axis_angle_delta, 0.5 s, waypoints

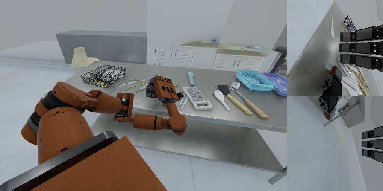R 501 -438 -226, 58 12 -81, -14 99 5, 114, tips -129 -30 147, -227 -163 110, -204 -195 108, -177 -221 95. L 554 517 17, -13 31 -94, -35 87 33, 26, tips -132 67 122, -124 96 122, -98 121 121, -74 145 110. Base. Head 53 35. Camera 57 44 513, 50 65 -57, 80 -60 0

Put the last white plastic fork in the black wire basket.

right position: 0.0 0.0 0.0; rotation: 0.68 -0.62 0.40 0.4; thumb: 0.0 0.0 0.0; index: 0.2 0.1 0.1; middle: 0.1 0.1 0.1; ring: 0.1 0.1 0.1
left position: 2.0 0.6 0.0; rotation: 0.65 -0.27 -0.71 0.8; gripper: 2.5; thumb: -0.1 0.0 0.0; index: 0.0 0.0 0.0; ring: -0.1 0.1 0.0
base: 0.0 0.0 0.0
head: -0.1 0.1
